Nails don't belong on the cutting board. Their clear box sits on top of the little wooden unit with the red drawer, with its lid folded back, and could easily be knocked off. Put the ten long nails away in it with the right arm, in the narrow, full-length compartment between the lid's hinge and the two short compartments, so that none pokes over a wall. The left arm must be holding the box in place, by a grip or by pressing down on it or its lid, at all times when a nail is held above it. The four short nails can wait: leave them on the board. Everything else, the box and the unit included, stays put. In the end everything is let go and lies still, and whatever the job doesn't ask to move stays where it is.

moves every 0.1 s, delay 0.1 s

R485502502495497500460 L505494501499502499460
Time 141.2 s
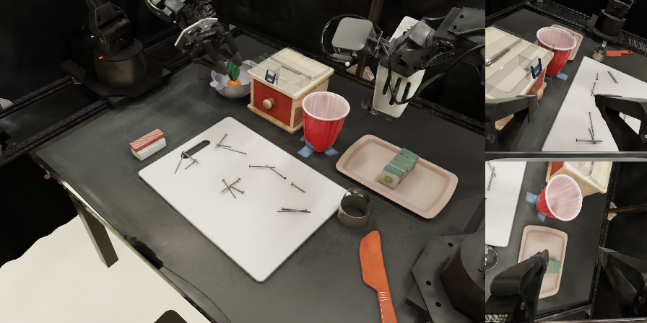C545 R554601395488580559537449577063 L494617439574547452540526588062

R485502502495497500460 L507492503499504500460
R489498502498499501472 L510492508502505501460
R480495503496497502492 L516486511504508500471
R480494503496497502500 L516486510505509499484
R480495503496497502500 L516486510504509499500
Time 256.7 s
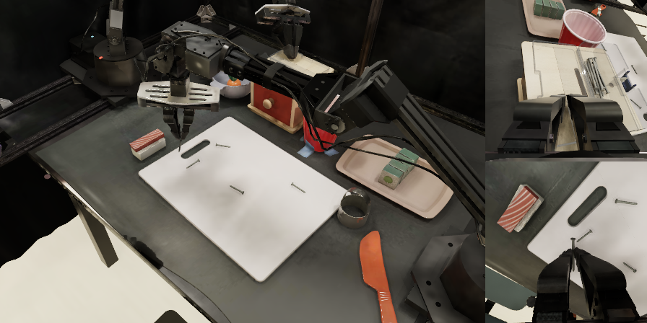C545 R466636406487599506599513499002 L529625463523560424578535551000

L497507498
L497506498
R510486507501494500499 L496507498
R520472514502488500499 L496507498
R533463526502486499499 L496507498
R542464532502486498499 L497506498
R542475531501488498499 L497506498
R538480527501489498499 L497506498
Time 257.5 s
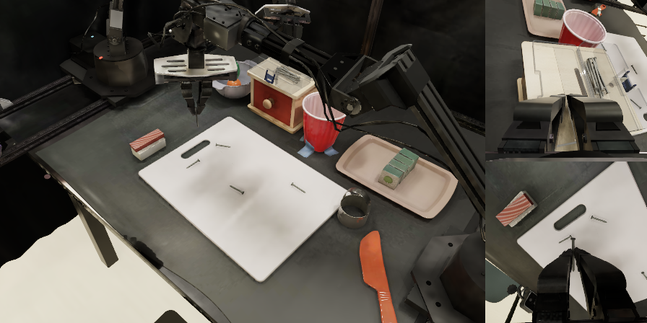C545 R477623416486599507597512521002 L529625463523560424578535551000

R533485523500490498499 L496507498
R532489521500490498499 L496507498
R532490522500490499499 L496507498
R532491522500491500499 L497506498
R534493523500491499499 L497506498
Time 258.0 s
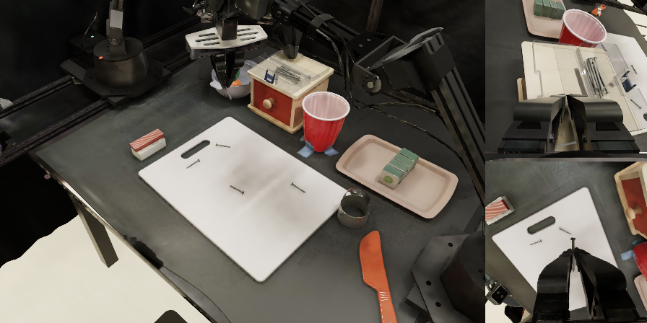C545 R491617426486599507592510538002 L529625463523560424578535551000

R534494523501490499499 L496507498
R533496522500490499499 L496507498
R534497523500491499499 L497506498
R534500523500491499499 L497506498
R533499523500491499499 L497507498
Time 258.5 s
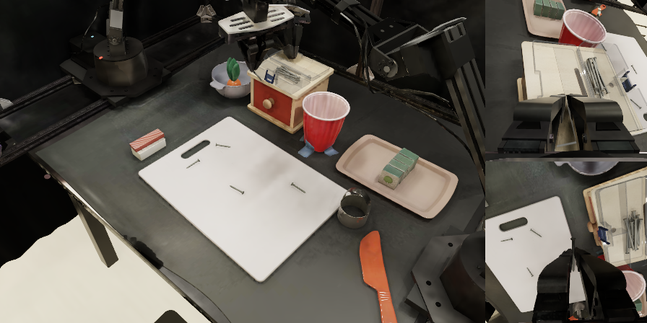C545 R505614437487599507584508553002 L529625463523560424578535551000

R533501524501490500499 L496507498
R532503524501491500499 L496507498
R528505521500492500499 L496507498
R520506514499494500499 L497506498
R513512510499495500499 L497506498
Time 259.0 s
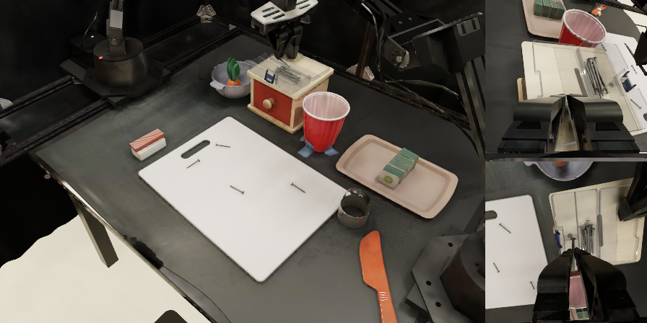C545 R518613446486599508576505565002 L529625463523560424578535551000

R509518507499496500499 L497506498
R507522505498497500499 L496507498
R506521504498498499499 L496507498
R506518503 L497506498
R503518501 L497507498
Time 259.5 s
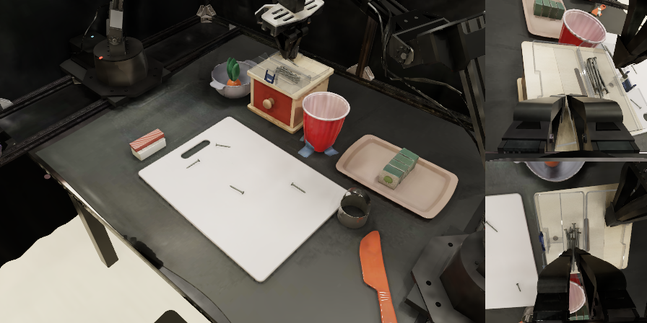C545 R521616449486599509573505569002 L529625463523560424578535551000

R502520499 L496507498
R502520498 L496507498
R502520498 L497506498
R502516498 L497506498
R501511498 L496507498
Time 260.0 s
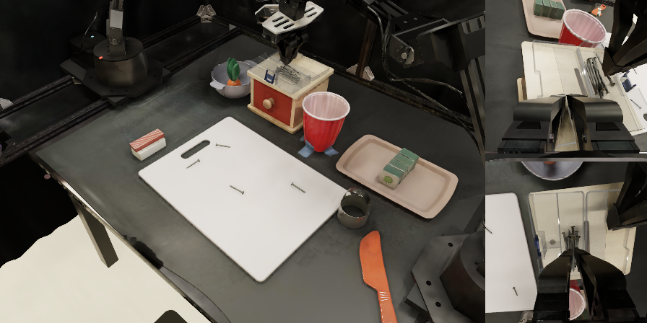C545 R521621449486599508573505569002 L529625463523560424578535551000

R501509498 L496507498
R501508498 L497506498
R501508498 L497506498
R502508498 L497506498
R501505499 L496507498
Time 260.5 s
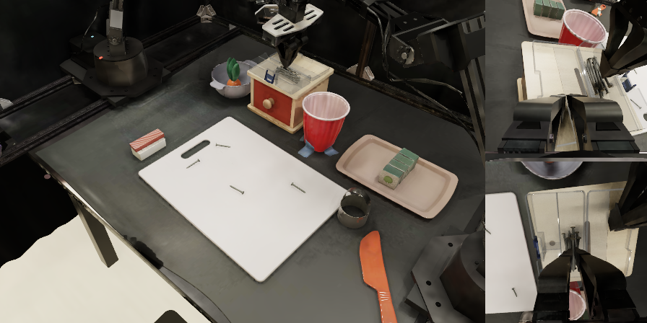C545 R522622449487599507573505569002 L529625463523560424578535551000

R501505499 L496507498
R500503499 L496507498
R500504499 L497506498
L497507498
L497506498
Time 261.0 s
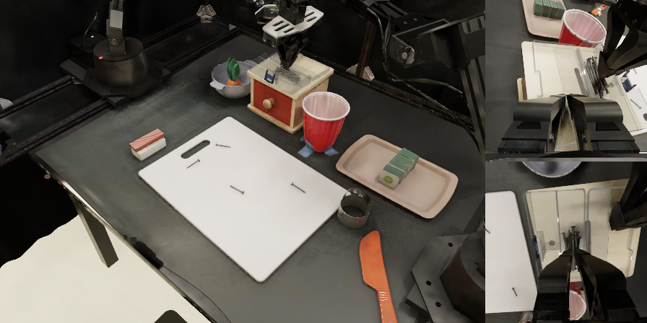C545 R522623449487599507573505568002 L529625463523560424578535551000

L496507498
L496507498
L496507498
L497506498
L497506498
L496507498
L497507499
L497506498
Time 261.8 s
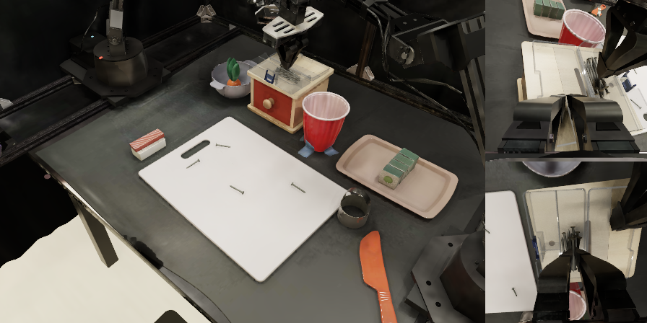C545 R522623449487599506573505568002 L529625463523560424578535551000

L496507498
R500499501500499500514 L496507498
R499499500500499500508 L496507498
R499496500 L497506498
R498492501 L497506499
R498484501 L496507498
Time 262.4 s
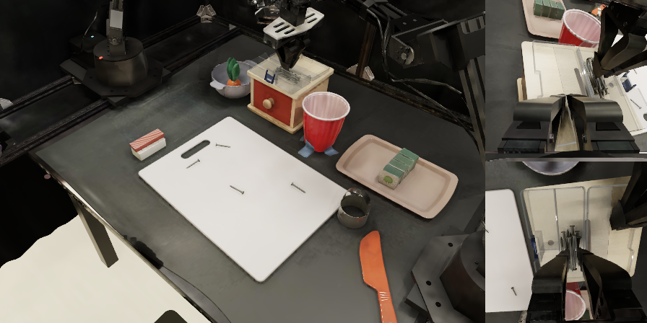C545 R522623449487599506573506568008 L529625463523560424578535551000

R498478501 L497507498
R499468497504500503500 L497506498
R500464492506500506500 L496507498
R502457484511500509532 L495489502500501502530
R504454477514500511532 L494472506500501502530
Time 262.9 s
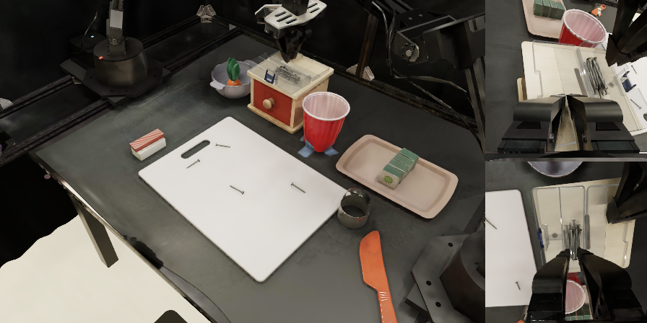C545 R522614446483598510573506569020 L528625463522560423578536551008

R504467483510500508520 L495471513501500501522
R501481492506500505500 L500472516
R500493497 L502476515500499497500
R501494499 L502479512500499497500
R501492499 L503480509500499497500
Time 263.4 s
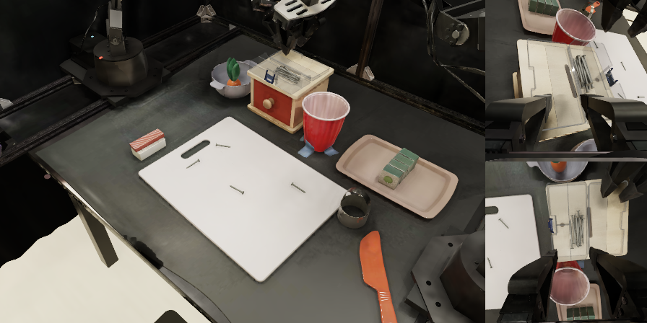C545 R523607443476595518573506569040 L525619467518562424578539550030

R501492499 L503481508500499497500
R501494500 L503481508499499496500
R501497500 L503481509499498496500
L504482508499498497500
L504484506500498497500
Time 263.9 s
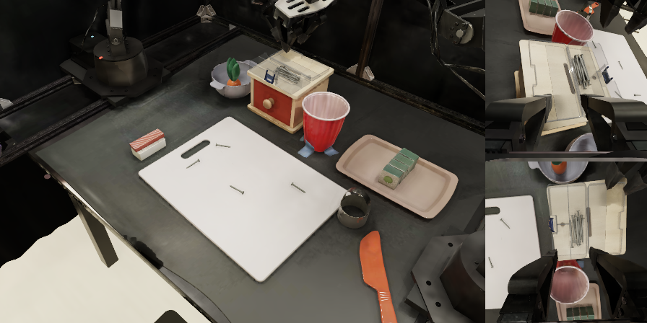C545 R523605442475595519572505569040 L524616470519562424577539550030

L505485504500499496500
L505487503500499496500
L505487503499499496500
L505487503500499497500
L505487503499498497500
L504490501500499497500
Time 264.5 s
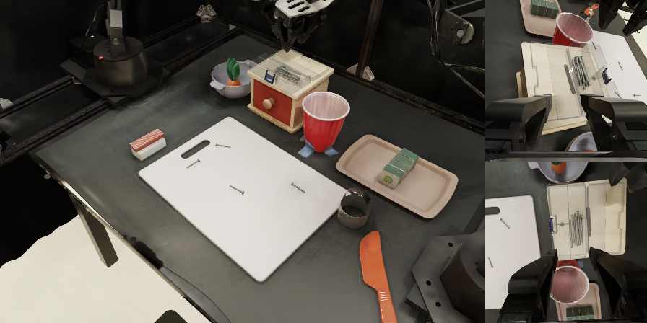C545 R523605442475595519572505569040 L525614470520562424578537550030

L502494501
L501497500
hold
hold
hold
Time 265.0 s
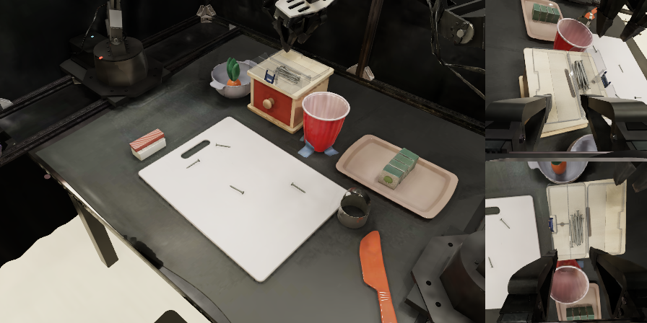C545 R523605442475595519572505569040 L525613470521561424578536551030

hold
hold
hold
hold
hold
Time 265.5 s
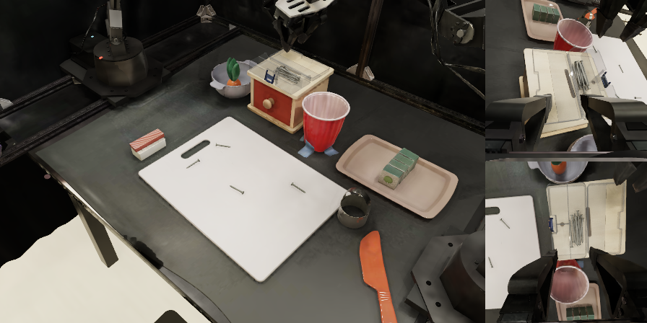C545 R523605442475595519572505569040 L525613470521561424578536551030

hold
hold
hold
hold
hold
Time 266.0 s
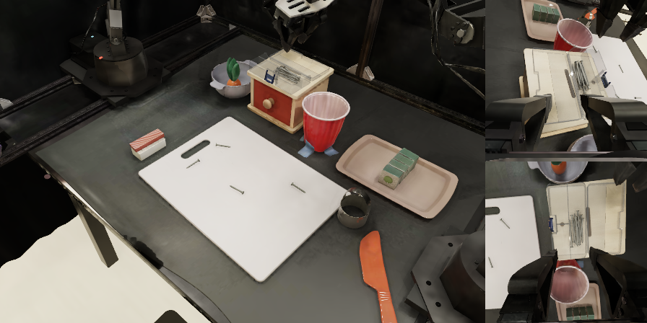C545 R523605442475595519572505569040 L525613470521561424578536551030

done
